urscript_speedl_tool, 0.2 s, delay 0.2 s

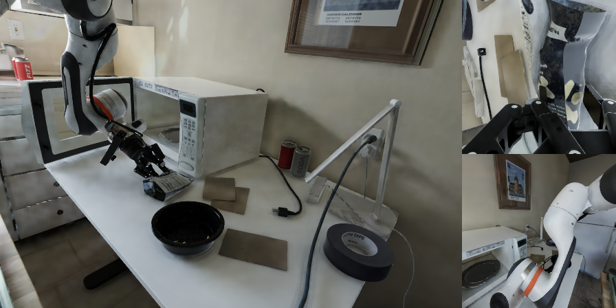R -195 416 781, 78 55 -30, -52 84 18, 45. Camera 454, 4 37 93, 100 -10 0

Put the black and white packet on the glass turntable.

speedl(in_tool([0.000, 0.000, 0.000, -0.02, 0.04, 0.00]), a=5)
rq_move(243)
